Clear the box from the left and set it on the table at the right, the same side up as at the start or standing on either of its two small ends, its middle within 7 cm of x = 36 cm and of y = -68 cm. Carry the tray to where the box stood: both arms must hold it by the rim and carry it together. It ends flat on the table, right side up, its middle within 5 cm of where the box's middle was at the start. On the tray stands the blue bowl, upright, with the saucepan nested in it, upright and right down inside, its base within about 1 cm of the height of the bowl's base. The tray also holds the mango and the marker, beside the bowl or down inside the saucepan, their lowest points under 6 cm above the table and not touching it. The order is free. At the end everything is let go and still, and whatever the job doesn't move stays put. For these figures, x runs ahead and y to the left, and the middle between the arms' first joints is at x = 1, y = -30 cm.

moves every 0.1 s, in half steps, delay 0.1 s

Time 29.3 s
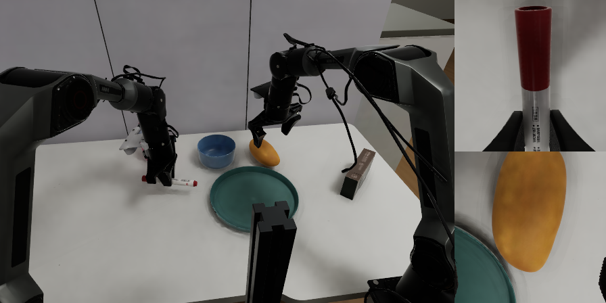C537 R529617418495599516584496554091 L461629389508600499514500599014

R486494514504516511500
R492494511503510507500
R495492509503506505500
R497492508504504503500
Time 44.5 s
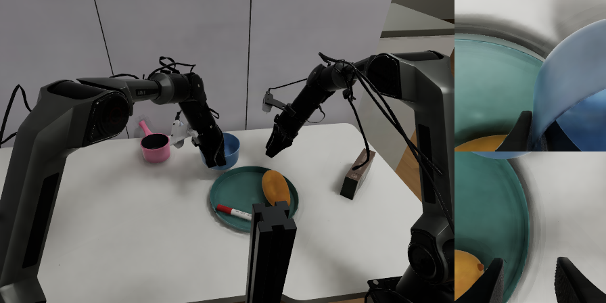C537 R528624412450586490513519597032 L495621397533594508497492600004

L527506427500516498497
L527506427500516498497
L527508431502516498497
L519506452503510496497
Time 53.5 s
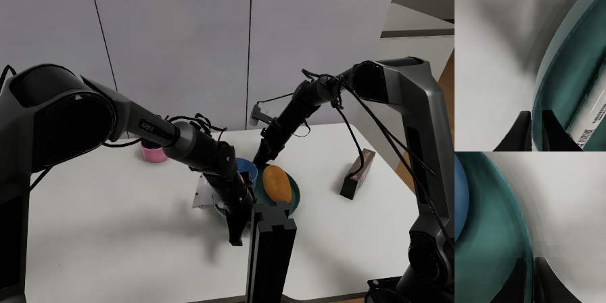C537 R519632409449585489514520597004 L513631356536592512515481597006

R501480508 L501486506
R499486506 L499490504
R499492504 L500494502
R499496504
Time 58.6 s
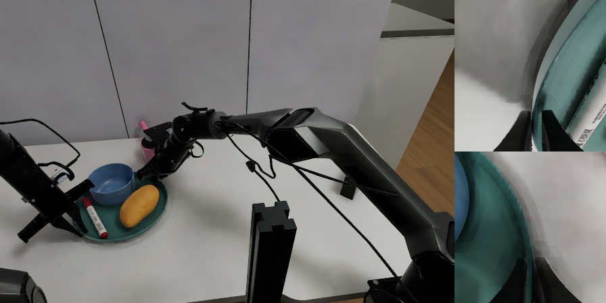C537 R450636397450585517560520578004 L418635354538592494561480577006

R500512498500500498523 L498518490496500499521
R500510498500500498515 L499512492496502499514
R502510498 L502506490
R502510498 L503502494
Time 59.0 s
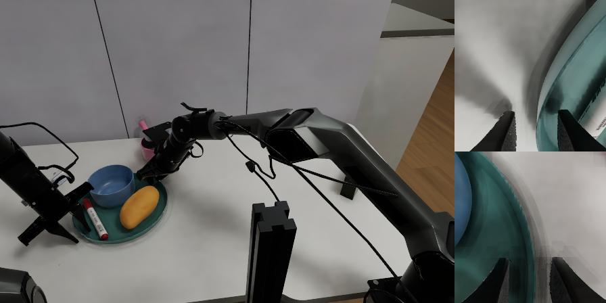C537 R450636397450585518560519578026 L417637354538593494558481579025

R502510498 L503500496
R502510498
R502506498
hold
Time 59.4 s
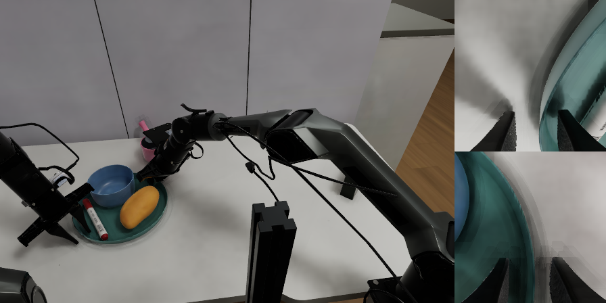C537 R450637397451585517560519578026 L417638353537592494559481578025

hold
hold
hold
hold
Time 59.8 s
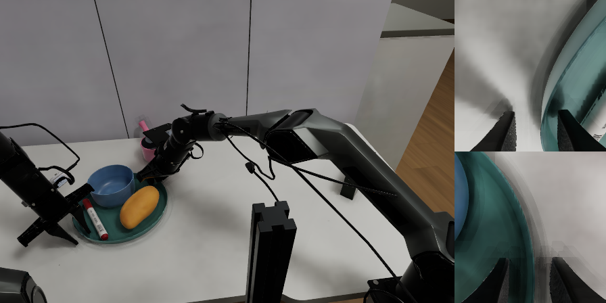C537 R450638397451585517560519578026 L417638353538592493560482578025

hold
R513482496 L490478502
R526462492 L481456505
R538442490500502500500 L479436519506500503500
R544426493 L481426533511498508500
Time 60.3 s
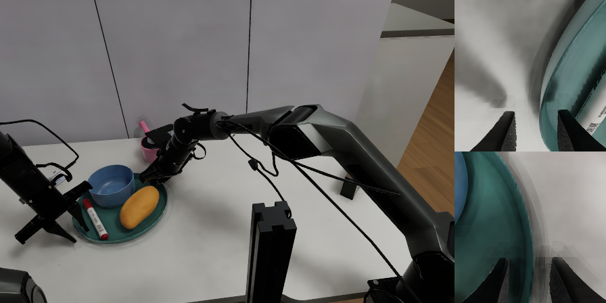C537 R453636395452586516560519578026 L416634353538592492561481577025

R553428498502508502500 L494434552517496511500
R563438500500512502500 L506444566520496513500
R571448501498516502500 L516456577522498514500
R573454501498516502500 L520460584526498514500
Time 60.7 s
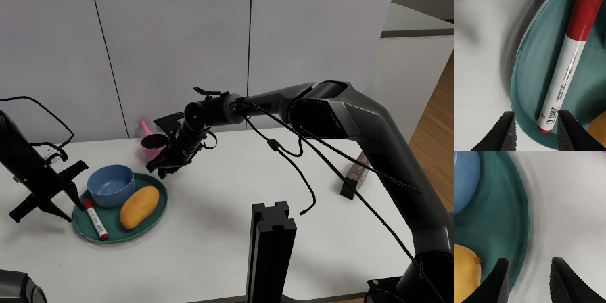C537 R461626393453586518563519576026 L415625360534594499562479576025

R573454501498516500500 L519466590528498516500
R573454501500516500500 L518466594530496517500
R575452499500516500500 L520468596532496517521
R575454499498516500500 L520470596532496515521
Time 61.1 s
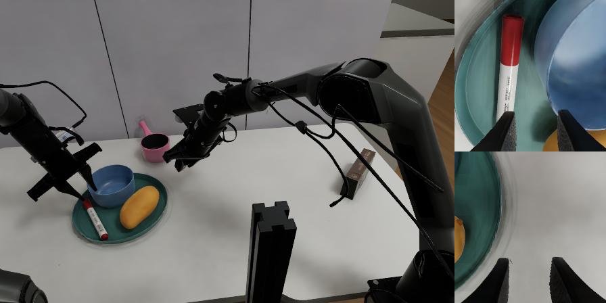C537 R473619392455587521569520569026 L419621373527596509564475572031

R567458500498514500500 L520474596532496515510
R559464501498514500500 L520480594530496515500
R538478502500510500500 L522486594530498515500
R522488501 L522488594530498515500
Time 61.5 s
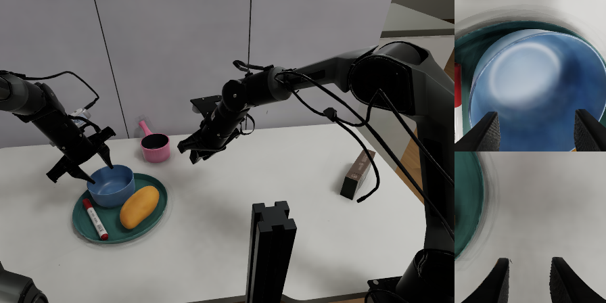C537 R482613391456587523574520564026 L422618387519595524566470568046

R512494502 L522488596530498515500
R508494503 L522486596532496515500
R506494503 L522486596532496515500
R506494503 L522486596532498515500
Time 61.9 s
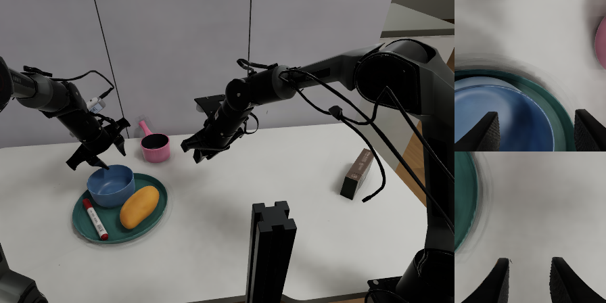C537 R483612391457587524575520563026 L426619400511592537569466564046

R505494505 L524484597532498515500
R504496503 L524482597532498515500
L526480597532498513500
L526478593530498513500
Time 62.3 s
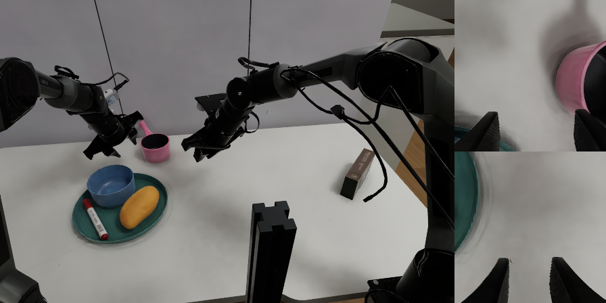C537 R484611391457587524575520563026 L429619414503587549572465559046

L520480568525500508500
L519480560523500506500
L518480555521500505500
L520480554519500505500
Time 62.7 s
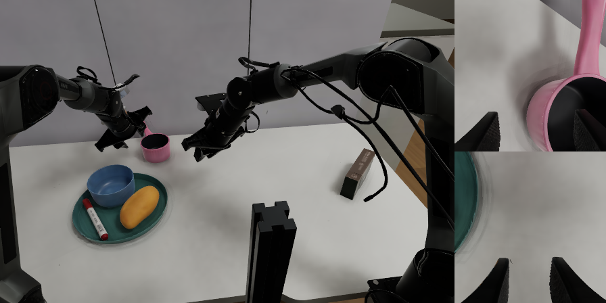C537 R484611391457587524575520562026 L431619424497582557574464556046

L519478547520502503500
L517480537516502500500
L515480533514502500500
L518480531514500500500
